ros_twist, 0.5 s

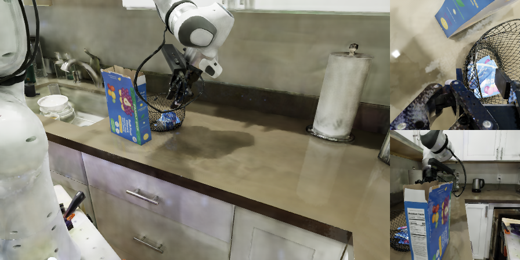R 508 173 142, -22 46 -86, 35 86 38, 46. Camera -29 -479 452, 63 63 -45, 71 -70 1

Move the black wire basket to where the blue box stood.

twist: {linear: {x: -0.033, y: 0.047, z: -0.085}, angular: {x: 0.02, y: 0.01, z: -0.02}}
gripper: {position: 0.046}
